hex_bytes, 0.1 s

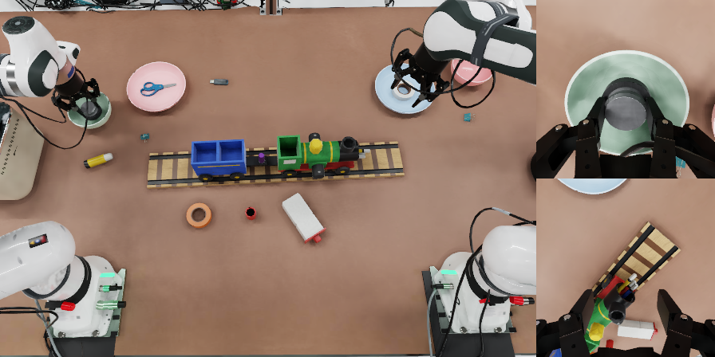R 349 791 540, -16 98 -11, 65 2 -76, 69. L -586 975 625, -3 100 1, 84 2 53, 49. Camera 1035, -1 93 36, 100 1 0

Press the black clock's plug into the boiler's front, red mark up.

78C7358658A171E7220FF7D083B74B7E67C9810E6C
